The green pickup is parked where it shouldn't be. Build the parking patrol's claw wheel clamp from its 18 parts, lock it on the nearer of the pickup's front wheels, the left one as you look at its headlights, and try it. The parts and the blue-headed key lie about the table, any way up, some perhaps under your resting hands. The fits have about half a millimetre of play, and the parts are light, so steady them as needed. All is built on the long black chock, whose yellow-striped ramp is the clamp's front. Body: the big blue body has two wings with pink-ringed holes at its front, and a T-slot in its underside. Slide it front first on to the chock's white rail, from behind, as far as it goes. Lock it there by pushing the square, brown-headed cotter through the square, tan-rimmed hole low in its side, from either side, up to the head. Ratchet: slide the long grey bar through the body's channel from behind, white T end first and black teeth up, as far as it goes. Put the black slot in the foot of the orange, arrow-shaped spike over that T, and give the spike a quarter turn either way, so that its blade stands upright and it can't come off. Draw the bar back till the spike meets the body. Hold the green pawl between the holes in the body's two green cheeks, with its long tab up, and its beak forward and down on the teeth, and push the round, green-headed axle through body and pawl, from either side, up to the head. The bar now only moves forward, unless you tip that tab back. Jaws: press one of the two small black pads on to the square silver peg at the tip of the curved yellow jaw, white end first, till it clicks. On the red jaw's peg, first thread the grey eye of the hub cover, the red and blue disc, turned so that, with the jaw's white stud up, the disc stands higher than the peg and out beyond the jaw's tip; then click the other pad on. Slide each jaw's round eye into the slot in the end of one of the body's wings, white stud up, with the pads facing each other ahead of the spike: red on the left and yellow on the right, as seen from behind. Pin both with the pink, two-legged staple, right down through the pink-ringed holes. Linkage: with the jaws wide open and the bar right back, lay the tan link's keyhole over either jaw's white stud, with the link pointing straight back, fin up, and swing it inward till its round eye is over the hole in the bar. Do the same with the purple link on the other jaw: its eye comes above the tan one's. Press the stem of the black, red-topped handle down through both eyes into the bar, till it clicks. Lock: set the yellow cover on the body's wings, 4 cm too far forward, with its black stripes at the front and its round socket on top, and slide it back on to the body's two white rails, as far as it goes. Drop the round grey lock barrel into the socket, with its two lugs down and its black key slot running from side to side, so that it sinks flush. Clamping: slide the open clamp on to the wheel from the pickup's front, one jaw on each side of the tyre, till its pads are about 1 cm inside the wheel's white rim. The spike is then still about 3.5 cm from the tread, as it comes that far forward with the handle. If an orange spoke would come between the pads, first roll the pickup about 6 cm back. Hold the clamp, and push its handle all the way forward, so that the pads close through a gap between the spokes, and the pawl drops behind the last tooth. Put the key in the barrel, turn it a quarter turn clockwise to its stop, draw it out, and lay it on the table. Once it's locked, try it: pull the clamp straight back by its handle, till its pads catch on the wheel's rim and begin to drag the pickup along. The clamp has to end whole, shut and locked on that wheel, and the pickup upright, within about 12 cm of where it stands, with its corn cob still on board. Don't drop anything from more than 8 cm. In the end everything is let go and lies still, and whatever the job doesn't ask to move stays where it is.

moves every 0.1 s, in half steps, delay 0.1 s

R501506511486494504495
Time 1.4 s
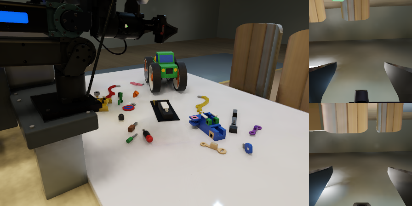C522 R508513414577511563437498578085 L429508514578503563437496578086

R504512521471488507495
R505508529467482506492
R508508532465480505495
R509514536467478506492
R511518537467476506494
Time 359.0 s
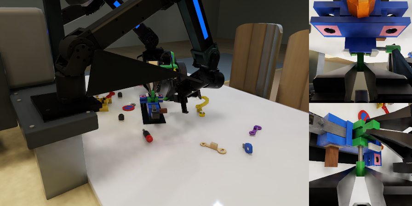C522 R511581460442560555490428568012 L499575455509561421599501512011

R496500499
R493500499
R488500498
R486500499
R487500500
R488500498
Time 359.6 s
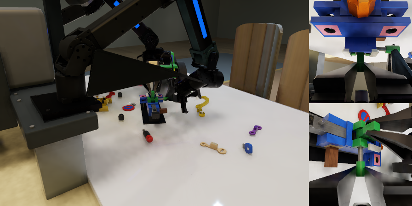C522 R511580460443561556489427568012 L499575455510560421599501513011

R488500498
R488500498
R488500498
R490500500
R488500498
R490500500
R490500500
R488500498
R488500498
R490500500
R490500500
R488500498 L500502500502500501514
R488500498 L500502500502500501513
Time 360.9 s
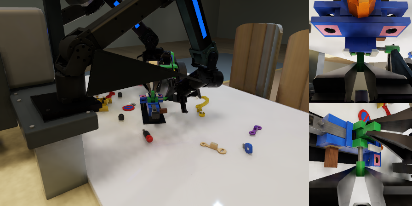C522 R510580460443561556489427568012 L499575455510561421599501513012

R491500498 L500500500500500500510
L500496497
L500496497
L500496497
L500496497
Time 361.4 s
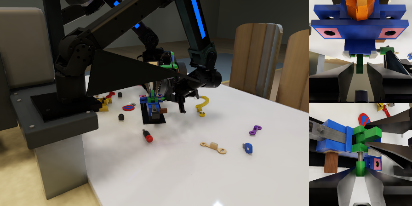C522 R509581460442561554489428569012 L499575456510562422599500512023

L500496497
L498496496
L498494496
L500494497
L500494497
L498494496
L498496496
L498496496
L498496496
L498494496
L500494497
L500494497
R500500503500500500514 L498494496
R499500502500500500513 L498496496
R500502500498500499509 L498496496
R501510493494500498500 L498494496
R501510493494500498500 L498494496
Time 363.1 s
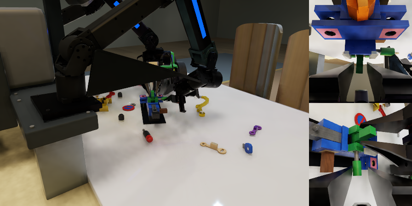C522 R509579461441558556491426567024 L499575456510562422599500512023

R501510493495498496500 L498496496
R508510496494498495500 L500496497
R514510496494498495500 L500494497
R518510497494498495500 L500494497
R514510496497498495500 L498496496
R514510496497498495500 L498496496
R515512497495498496500 L498494496
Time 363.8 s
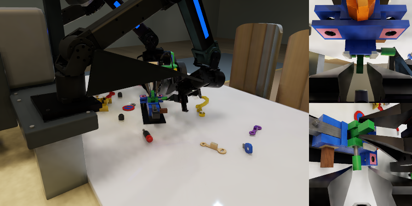C522 R512579461441558556492427568024 L499575456510562422599500512023

R517512495495498496500 L498494496
R508512493495498496500 L498496496
R502512491494498495500 L500496497
R499514492493496497500 L500494497
R499514492493496497500 L498494496
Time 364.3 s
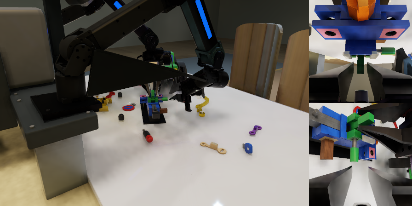C522 R514579462442558557492426567024 L499576456510562422599500512023

R499514492494498495500 L498494496
R498516490494498495500 L498494496
R499514492494498495500 L500494497
R502512494494498495500 L500494497
R501512493494498495500 L498494496
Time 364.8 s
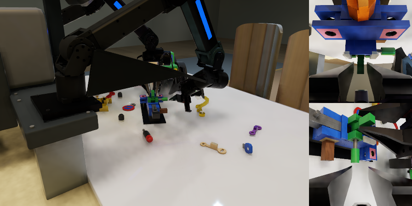C522 R514579462441558557492426567024 L499576456509562422599500512023

R501512493494498495500 L498494496
R501512493494498495500 L498496496
R501512493494498495500 L500494497
R501512493494498495500 L500494497
R501510496494498495500 L499494494
R500506497 L499494494
R500504497 L500494497
L500494497
L500494497
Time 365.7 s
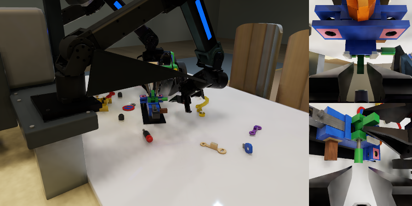C522 R514580461442560555491428569024 L499576456509562422599500512023

R501502498498500499476 L500494497
R501502498498498499476 L500494497
R501502498498500499489 L498494496
L498496496
L498496496
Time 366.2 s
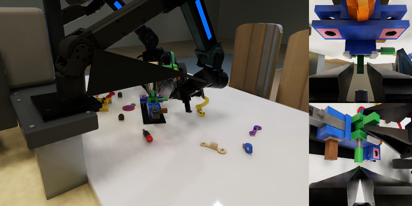C522 R514580461442560555490428569000 L499576456509562422599500512023

L500494497
R496502499 L500494497
R488500498 L498494496
R483500499 L498496496
R483498502 L500496497
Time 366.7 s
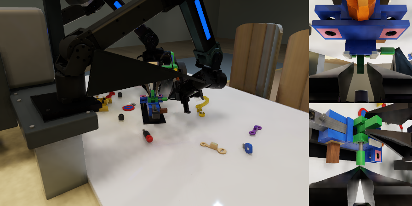C522 R512581460442560555491428569000 L499575456509562422599501512023

R486500501 L500496497
R487500500 L500494497
R487498500 L498496496
R484498500 L499496494
R489498501 L498496496
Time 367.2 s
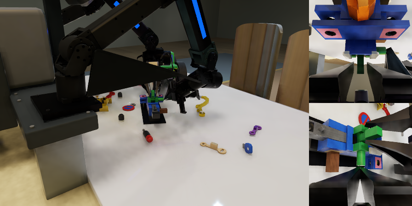C522 R509581460442561555490429569000 L499575456509562422599501512023

R490498502 L500494497
R492500501 L500496497
R492498501 L500496497
R492498501 L500494497
R492498501 L500494497
R492498501 L499496494
R492498501 L499496494
R492498501 L500496497
R492498501 L500496497
R494500501 L500494497
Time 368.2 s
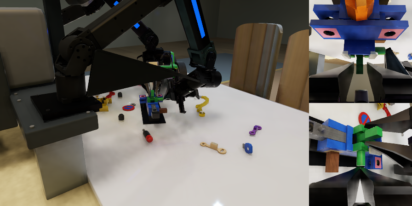C522 R509581460443561555490429569000 L499576456509562422599501512023

R496500499 L500494497
L500496497
L500496497
L501494496
L499496494
L498496496
L500496497
L500496497
L500496497
R510478503500498497500 L497474513
R521458506499496492500 L493452531
R530472511499494482514 L490442551504492501500
R537502512500492472508 L487444561511486499500
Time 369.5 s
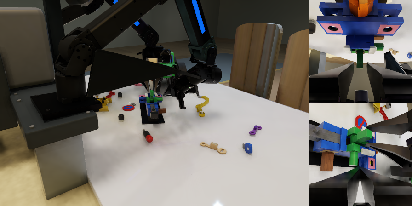C522 R509576461442561553488429569002 L498571459509562422599502513023

R539522509500490469500 L484452564516484500500
R532516508502494476500 L493474541512490502500
R535518510500494474500 L487476541512488502500
R540522511500492472500 L474472548515484504500
R544524515501492467500 L474460564519480502500
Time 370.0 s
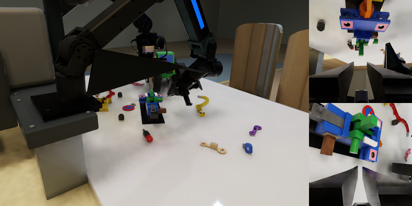C522 R513578463449570550473432568006 L494562471516568429597501524023

R536520509500494474500 L488472547514486499500
R540518511500494474509 L480478541514486501500
R544520515500494472509 L468474546516482503500
R547522518499492466505 L465464559519478502500
R552520519500492464506 L464464564520476501500
